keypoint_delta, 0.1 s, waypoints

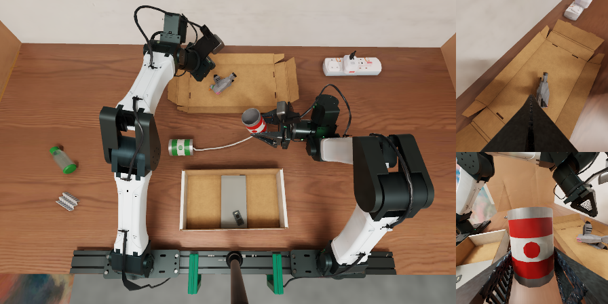R 92 658 302, -99 8 9, 10 7 99, 52. L -41 678 524, 57 72 40, 59 -2 -81, 0. Camera 790, 1 95 32, 100 -1 0

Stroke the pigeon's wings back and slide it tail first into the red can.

R500499500501502512499501488 L509511509502498502502498502
